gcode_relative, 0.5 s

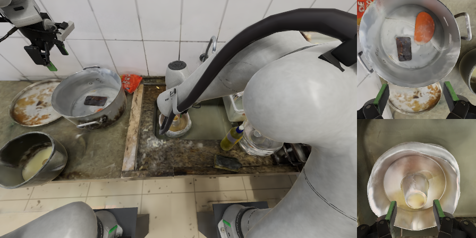R 514 -28 168, -1 1 -100, 0 -100 -1, 64. L 570 420 471, 0 1 -100, -100 9 0, 90. Camera 73 1 864, 51 -6 -86, -4 -100 5

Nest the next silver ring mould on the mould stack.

T1 G91 G1 X-0.3 Y0.7 Z-0.7
T2 G91 G1 X0.0 Y0.0 Z0.0 A0.0 B0.0 C0.0 S90.5
